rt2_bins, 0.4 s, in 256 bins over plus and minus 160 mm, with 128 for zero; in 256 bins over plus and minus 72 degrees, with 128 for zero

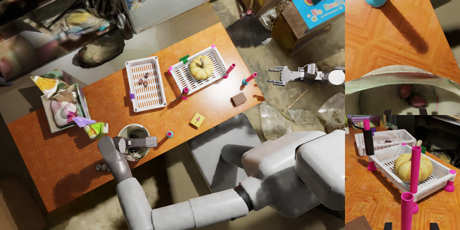R 323 -233 165, 55 79 -26, 82 -57 0, 43. L 330 477 82, -13 -21 -97, -91 41 4, 32. Camera 280 312 1258, 8 -4 -100, -46 -89 0

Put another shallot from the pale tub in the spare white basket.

0 128 128 128 128 128 128 94 123 123 88 129 127 128 138
